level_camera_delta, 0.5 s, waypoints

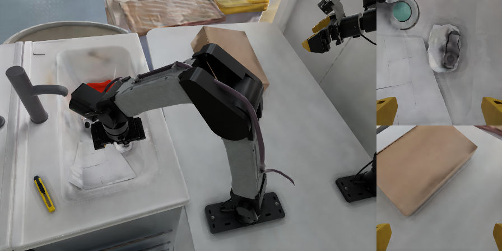R 422 456 702, -62 66 42, 57 2 82, 94. L -137 644 419, -10 94 33, 95 -2 32, 78. Camera 670, 7 80 59, 100 -9 0

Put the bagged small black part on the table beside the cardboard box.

R500500500500500500501 L493597550503514491499
